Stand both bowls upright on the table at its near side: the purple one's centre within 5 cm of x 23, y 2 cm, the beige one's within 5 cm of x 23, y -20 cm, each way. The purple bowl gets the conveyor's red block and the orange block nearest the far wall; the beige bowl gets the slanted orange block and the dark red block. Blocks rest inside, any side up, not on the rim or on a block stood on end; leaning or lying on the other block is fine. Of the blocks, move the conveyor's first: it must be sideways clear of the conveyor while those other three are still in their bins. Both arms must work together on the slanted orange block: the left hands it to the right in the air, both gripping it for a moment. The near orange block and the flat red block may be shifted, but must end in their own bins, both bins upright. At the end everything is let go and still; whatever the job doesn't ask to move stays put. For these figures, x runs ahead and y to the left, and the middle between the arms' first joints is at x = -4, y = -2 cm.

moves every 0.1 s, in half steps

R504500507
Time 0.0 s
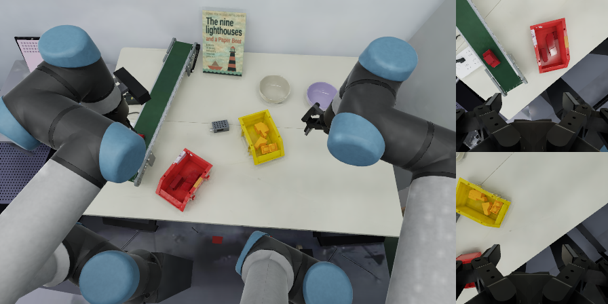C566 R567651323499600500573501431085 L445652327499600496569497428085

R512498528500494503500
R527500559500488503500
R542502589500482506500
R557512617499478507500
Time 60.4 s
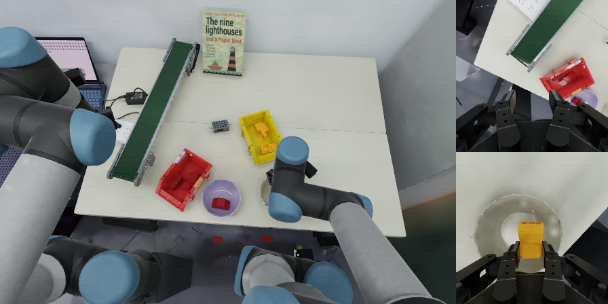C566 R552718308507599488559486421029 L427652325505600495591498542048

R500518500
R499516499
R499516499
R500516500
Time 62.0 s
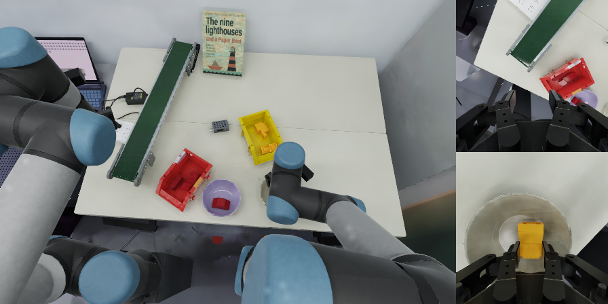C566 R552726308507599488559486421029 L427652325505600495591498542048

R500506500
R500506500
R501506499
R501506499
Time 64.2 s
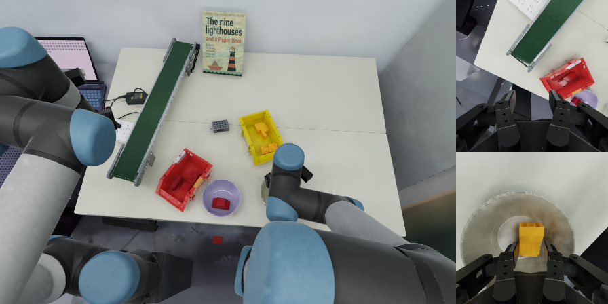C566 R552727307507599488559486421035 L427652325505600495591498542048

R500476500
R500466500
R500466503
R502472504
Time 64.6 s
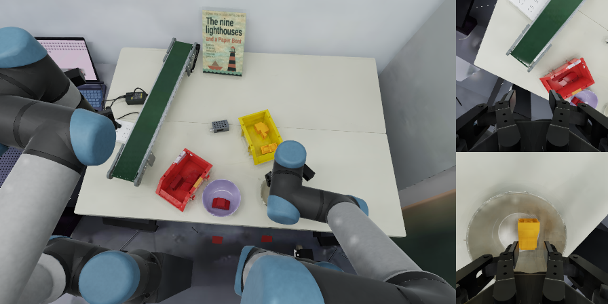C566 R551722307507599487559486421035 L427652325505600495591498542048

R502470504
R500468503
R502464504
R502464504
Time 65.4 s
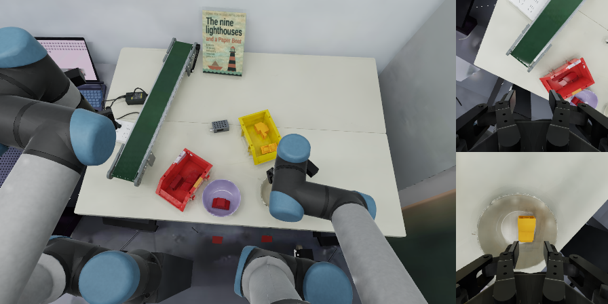C566 R552714307507599488559486421035 L427652325505600495591498542048

R502496504
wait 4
R496498504500496500500
R483496515500484503500
R467492529500468506500
R445488544500452511500
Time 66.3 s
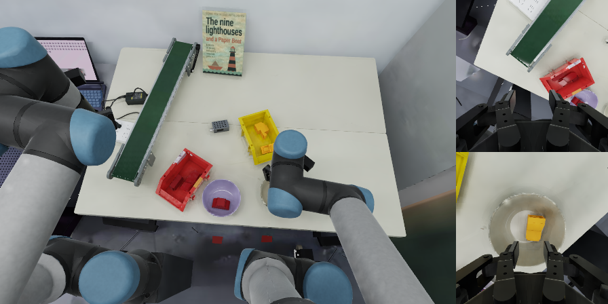C566 R548713311506599489569488429035 L427652325505600495591498542048

R425484553500438511500
R403484560500424514500
R383484560500414514500
R364486556499408518500
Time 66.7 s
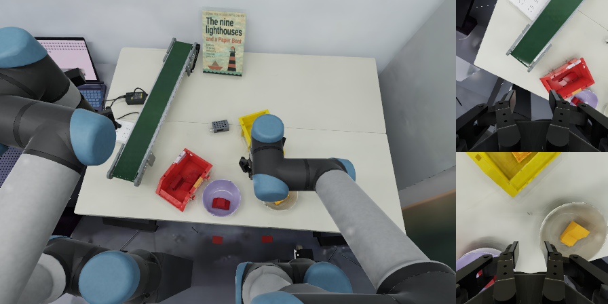C566 R530710322502600492595495469035 L427652325505600495591498542048

R347488548499404518500
R334492536501402520500
R325496522502402518500
R325498508501404517500
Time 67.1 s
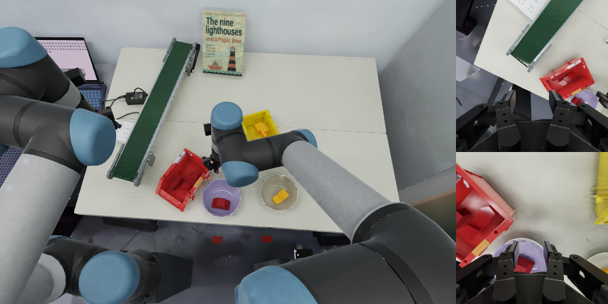C566 R500708328496600492595507531035 L427652325505600495591498542048

R330502494501410517500
R340504481499416516500
R356506472500428514500
R379506471500440511500
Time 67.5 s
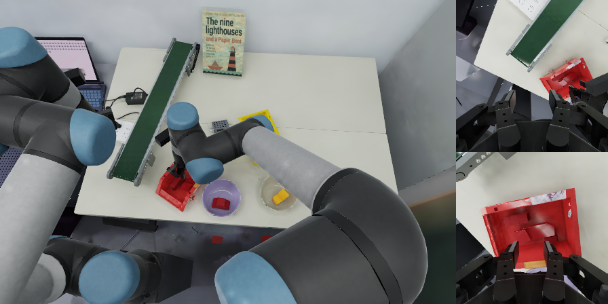C566 R472708325491599489567514573035 L427652325505600495591498542048

R410508473500456508500
R444506483500472506500
R476504491500488503500
R493502496
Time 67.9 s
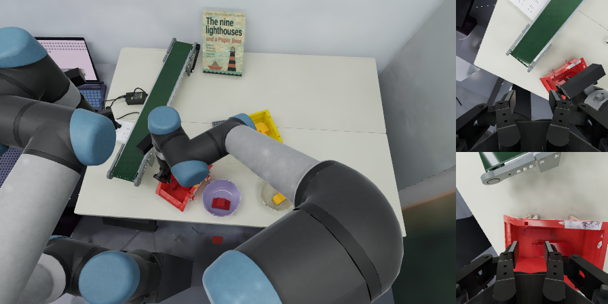C566 R462708323490599488554516583035 L427652325505600495591498542048

R497504497
R499504499
R499504499
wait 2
R501514499499500499528
R501526499499500499528
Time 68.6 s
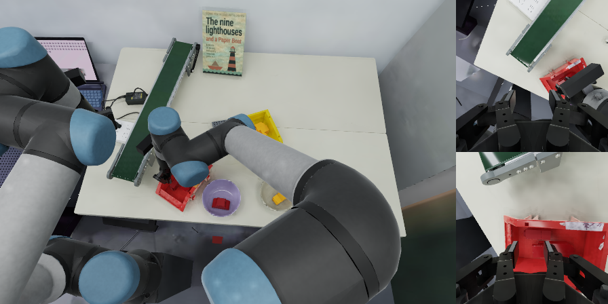C566 R462710322490599487554516583042 L427652325505600495591498542048

R501524499499500499528
R501524499500502500515
R501528499
R501526499
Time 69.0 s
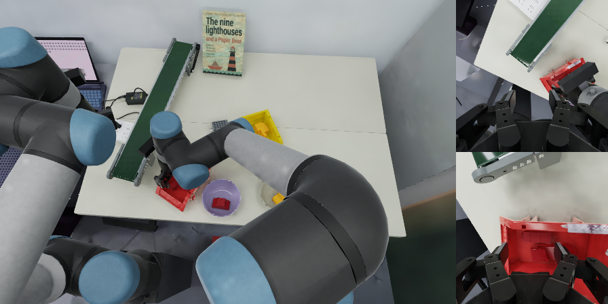C566 R462715322490599487554516583064 L427652325505600495591498542048

R501524499
R503524500
R503526500
R501524499
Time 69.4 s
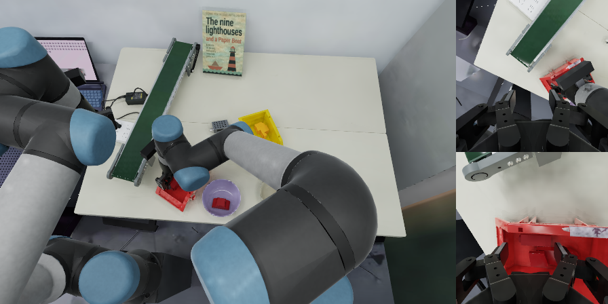C566 R462719322490599487554516583064 L427652325505600495591498542048

R501522499
R501522499
R503518500
R503518500
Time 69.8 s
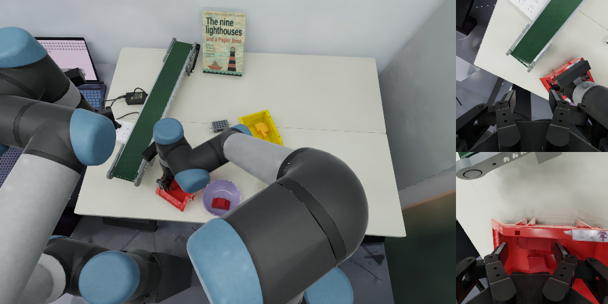C566 R462722322490599487554516583064 L427652325505600495591498542048

R503516500
R503516500
R503514500
R503512500
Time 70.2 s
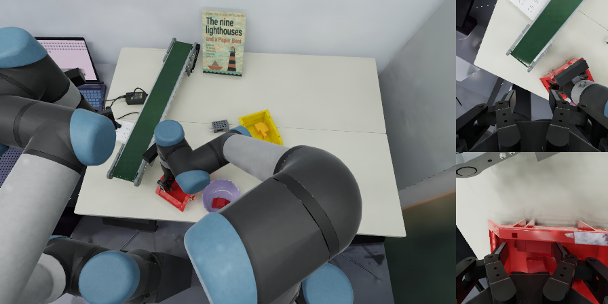C566 R462724322490599487554516583064 L427652325505600495591498542048

R503512500
R503510500
R503510500
R503508500
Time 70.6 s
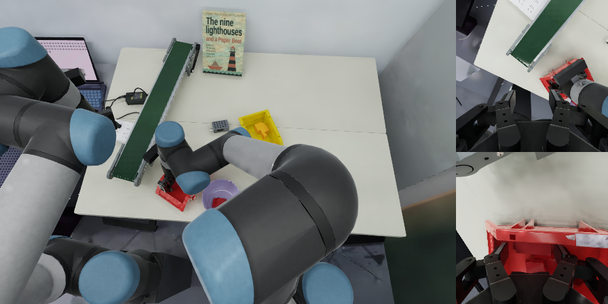C566 R462726322490599487554516583064 L427652325505600495591498542048

R503508500
R503508500
R503508500
R503508500
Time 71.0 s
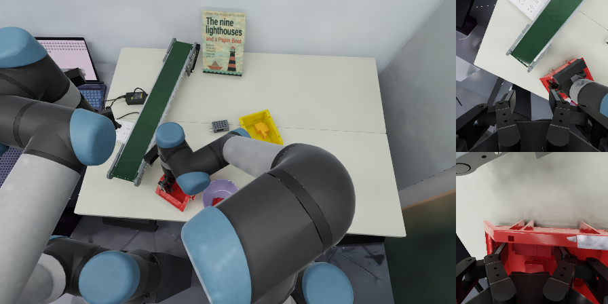C566 R462727322490599487554516583064 L427652325505600495591498542048

R503508500
R503508500
R503506500
R503506500
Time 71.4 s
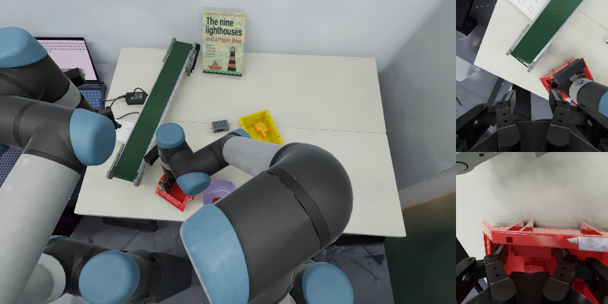C566 R462728322490599487554516583064 L427652325505600495591498542048

R503508500
R503508500
R501508501
R501504501
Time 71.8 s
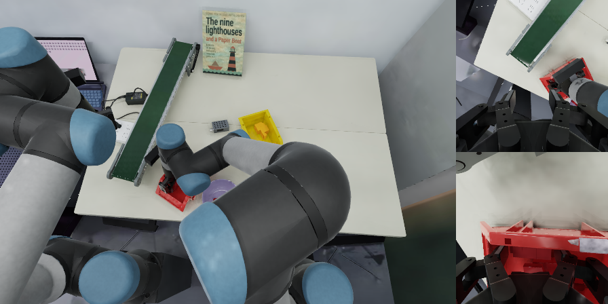C566 R462729322490599487554516582064 L427652325505600495591498542048

hold
hold
hold
R501500501500500500460
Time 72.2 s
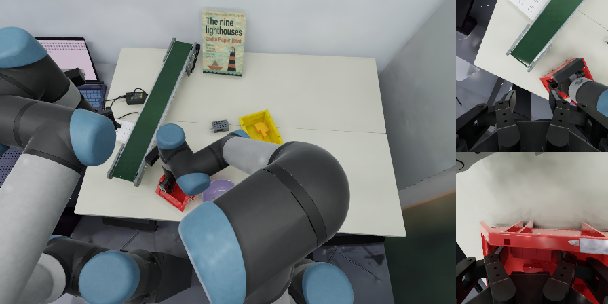C566 R462729322490599487554516582063 L427652325505600495591498542048

R500500500500500500460
R500500500500500500460
R501498499499500499460
R501498499499500499460
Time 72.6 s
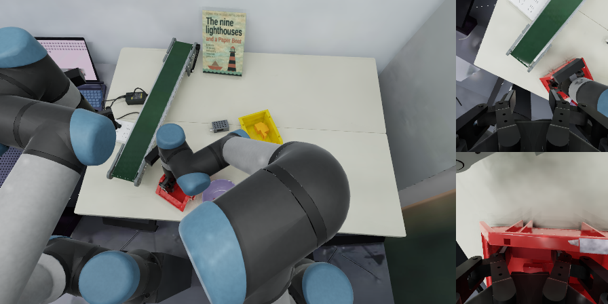C566 R462729322490599487554516582053 L427652325505600495591498542048

R501498499500500500460
hold
hold
hold
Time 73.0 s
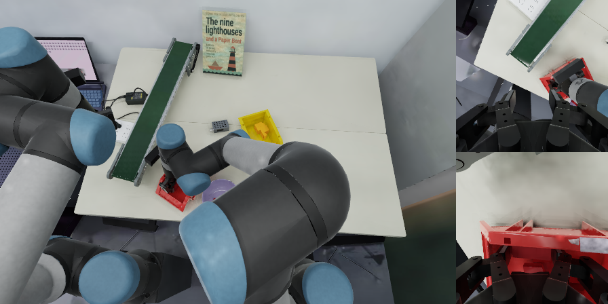C566 R462729322490599487554516582053 L427652325505600495591498542048

hold
R500486500
R500474500
R499464501
R499464501
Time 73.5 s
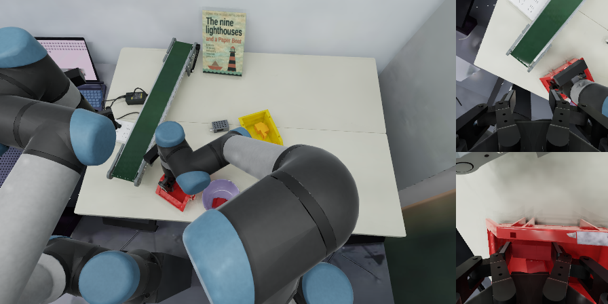C566 R463725322490599487554516582053 L427652325505600495591498542048

R500464503
R500464503
R499464504
R497472503
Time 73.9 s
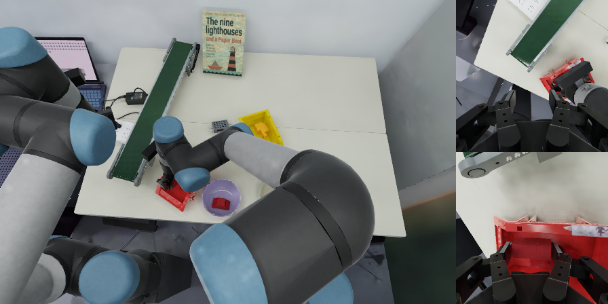C566 R463719322490599487554516582053 L427652325505600495591498542048

R497472503
R497470503
R497462503
R497464503
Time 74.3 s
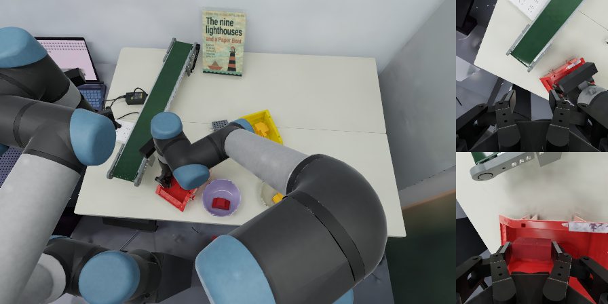C566 R463714322490599487554516582053 L427652325505600495591498542048

R497462503
R497464503
R499462501
R499472501
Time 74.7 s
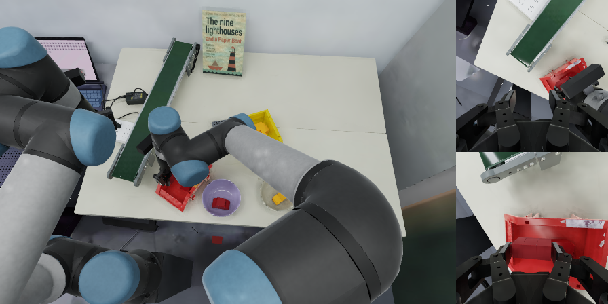C566 R463708322490599487554516582053 L427652325505600495591498542048

R497482503
R497494503
R497496503
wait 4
R511498505
R542496517500504500490
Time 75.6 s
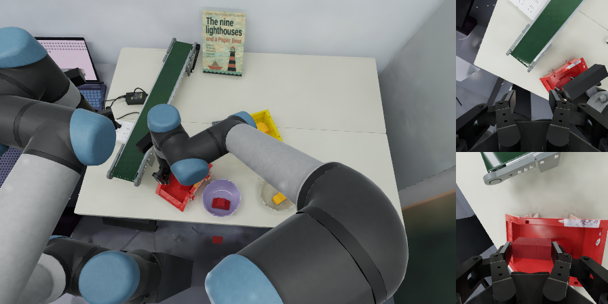C566 R464706323490599487554516582053 L427652325505600495591498542048

R589494531501506501490
R634494538503510503490
R669494536504510501490
R693498525504512501490
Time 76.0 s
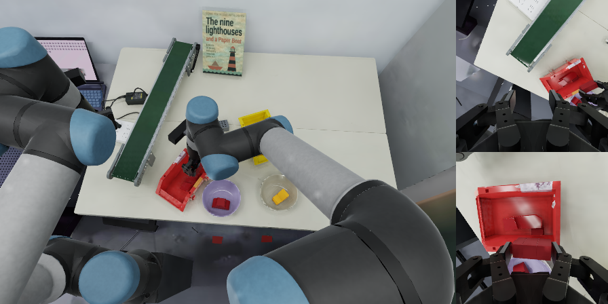C566 R488705329488599490559515579053 L427652325505600495591498542048

R704502508506514503490
R703510488506516503490
R691516469507516501490
R673522451506514500490
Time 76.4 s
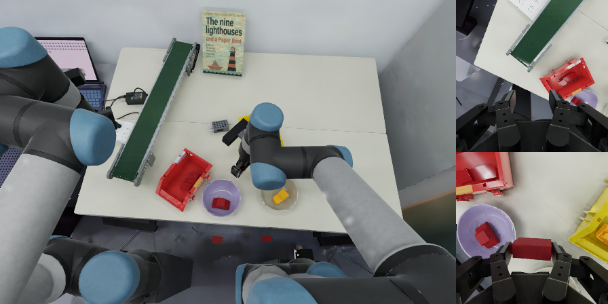C566 R524707327486599495566513574053 L427652325505600495591498542048

R648526442506512500490
R620526440504512498490
R592526443504510498490
R564522453503508500490
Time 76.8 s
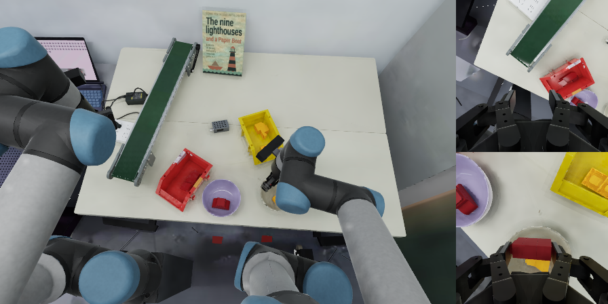C566 R545711317487599499571510569053 L427652325505600495591498542048

R537518469
R515510487
R504504496
hold
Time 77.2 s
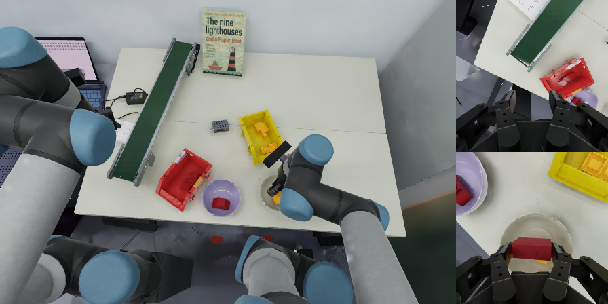C566 R549712314486599499572510569053 L427652325505600495591498542048

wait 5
R499514499500502500490
R499524499
R497526500
R497522500
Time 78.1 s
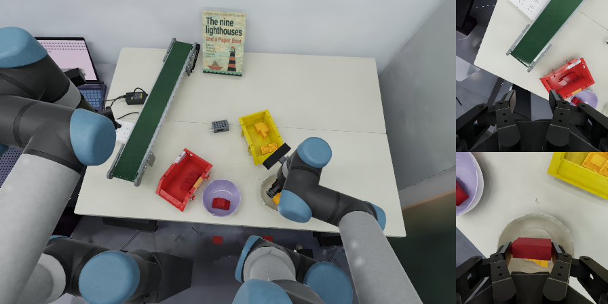C566 R549716314486599500573510568053 L427652325505600495591498542048

R499522499
R499522499
R499518499
R499516499
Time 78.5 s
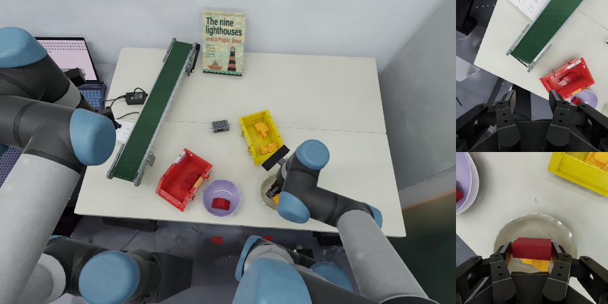C566 R549719314486599500573510568053 L427652325505600495591498542048

R499516499
R499516499
R499514499
R499512499
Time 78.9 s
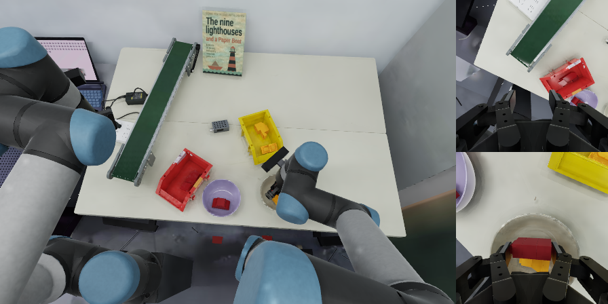C566 R549722314486599500573510568053 L427652325505600495591498542048

R499510499
R499508499
R499508499
R499508499
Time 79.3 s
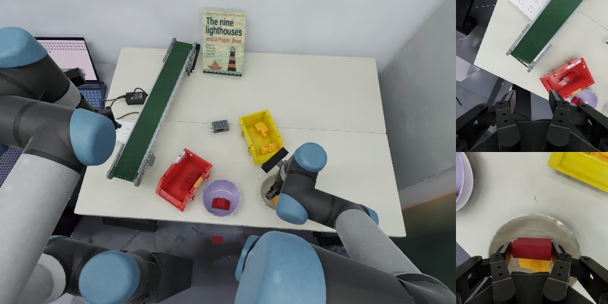C566 R549723314486599500573510568053 L427652325505600495591498542048

R499508499
R499508499
R499506499
R499506499
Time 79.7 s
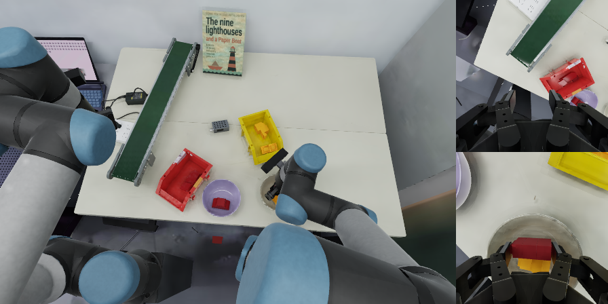C566 R549724314486599500573510568053 L427652325505600495591498542048

R499506499
R499508499
R499506499
R499506499
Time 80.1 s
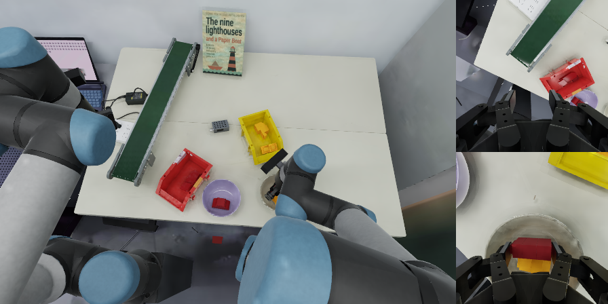C566 R549725314486599500573510568053 L427652325505600495591498542048

R499506499
R499508499
R499506499
R499506499
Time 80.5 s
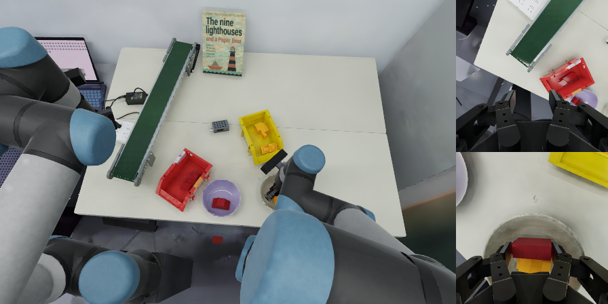C566 R549726314486599500573510568053 L427652325505600495591498542048

hold
hold
hold
hold
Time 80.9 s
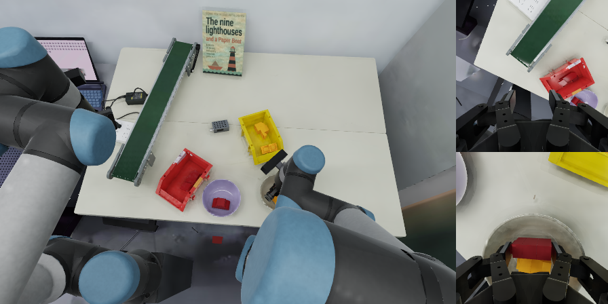C566 R549726314486599500573510568053 L427652325505600495591498542048

R499500499501502501514
R499500499501502501507
R500500500501500501507
hold
